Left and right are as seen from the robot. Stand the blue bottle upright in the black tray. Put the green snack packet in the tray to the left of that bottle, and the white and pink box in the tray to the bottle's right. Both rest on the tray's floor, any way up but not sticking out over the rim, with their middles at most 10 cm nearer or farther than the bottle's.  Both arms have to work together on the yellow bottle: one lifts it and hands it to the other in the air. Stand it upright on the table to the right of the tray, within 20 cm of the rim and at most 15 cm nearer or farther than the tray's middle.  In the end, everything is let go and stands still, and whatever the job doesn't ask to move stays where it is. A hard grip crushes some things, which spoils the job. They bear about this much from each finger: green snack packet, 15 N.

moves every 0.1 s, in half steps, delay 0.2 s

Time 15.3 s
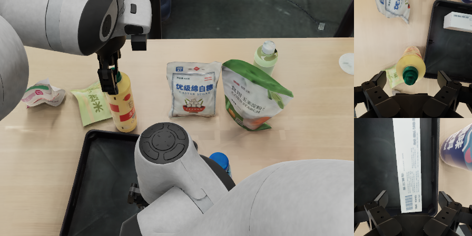C561 R490702307497600498598503480085e545559245 L463670371500600500502500400085e440564262

R523430487481536529500 L498510506500500500460
R521430487481536529500 L498508506500500500460
R518430491480536531500 L498504506500502500460
R516428493480536533500 L500498504500502500460
R514428499482536533500 L500490504500502500460
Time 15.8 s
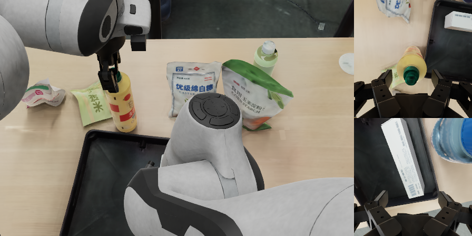C561 R493690307479597490588514455085e552556235 L463671371500600500502500400058e440564262

R514430503482536533500 L500482504500500500460
R513432511482536535500 L500478504500500500474
R511434515482536535500 L500472504500500500474
R509438520482536537500 L500464502500500500474
R507438524482538537500 L502456502
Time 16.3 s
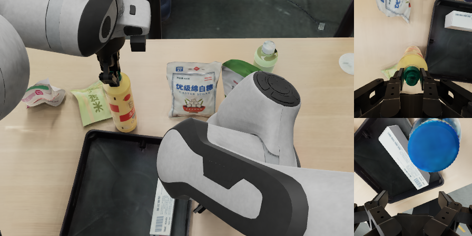C561 R498681310461591487570521432085e557555229 L463671371500600500502500400026e440564262

R503438530484538537500 L502434502
R500438536484538537500 L504414498
R498438540484536537500 L513392489
R496438542484536537500 L523376477
R490446534489526529500 L523388473
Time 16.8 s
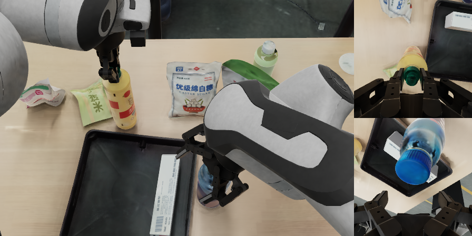C561 R503675316443581490546522414085e560555228 L463668372500600500502500400026e440564262

R490448538489528529500 L540394462
R490448544486532531500 L550404450
R492446550484536535500 L565416441
R497446558484538537500 L575422434
R499448562484540539500 L580434426
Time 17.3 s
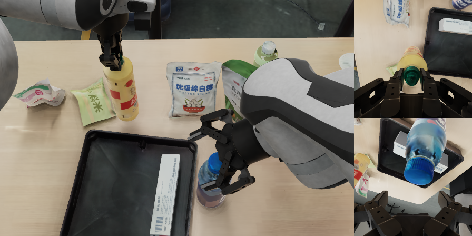C561 R505670322430572497523519404085e561555229 L467655370500600500500500400026e441561256

R499452566484540539500 L580444420
R499456568484540537500 L578456416
R499458568484538537500 L576464414
R493464556491526528500 L554466429
R493464554493522526500 L549468432500494496490
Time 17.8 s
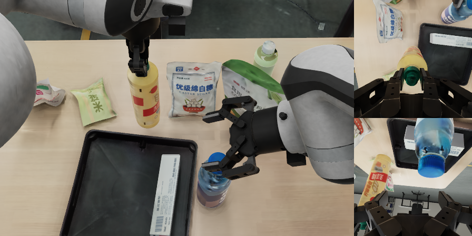C561 R509664331419557513490508401085e563555230 L482649360499600500499500400026e443559250

R491464554495518524500 L543470438500494496490
R491462554495518524500 L543470440500494496490
R490466546499512518500 L534470450500494496490
R490468542501508516500 L532470452500494494490
R488470537503504514500 L528470455500494494490
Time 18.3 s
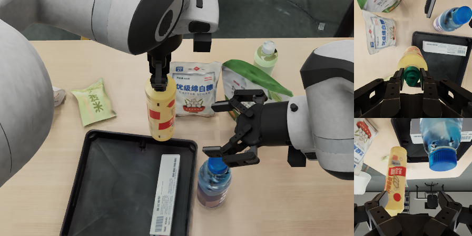C561 R511662336416551519478501402085e563555232 L489650354498600500499500400026e444558247

R486470537503502512500 L526470457500494494490
R488470535503502512500 L526468459502494494490
R486472533503502512500 L526468461502494494490
R487474529505500512500 L526468461502494494490
R485474527505500512500 L526468461502496494490
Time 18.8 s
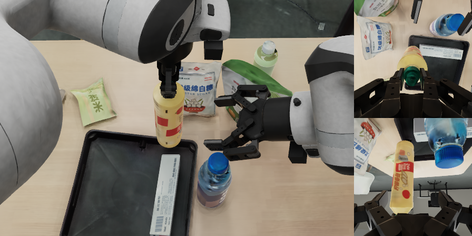C561 R511661338416550521475499403085e563555233 L493650351498600499499499400026e444558246

R485474525505500512500 L524470463502496494490
R485474525506500510500 L520470465502494494490
R485474525506500510500 L516470469502494494490
R487480523506500508500 L511468473502494494490
R491488516506498504500 L511468475502494494490
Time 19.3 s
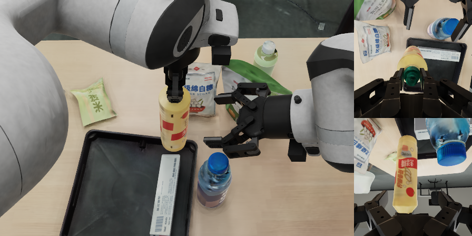C561 R511660340415548522475498403085e562555234 L495650349498600499499499400026e444558245

R494498508 L511468477502494494490
R496502500 L511468477502494494490
R496502498 L507470478502496496490
R498500496 L503476482
L501486488
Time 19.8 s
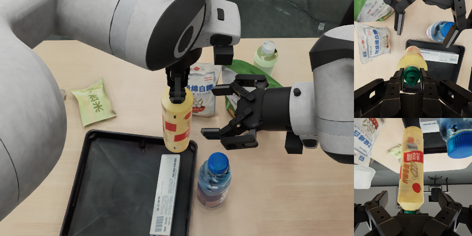C561 R510658342414545522475500403085e562556235 L496648347500600499500499400026e444558243

L498498494
L498506498
L498508502
L500506504
L502502506
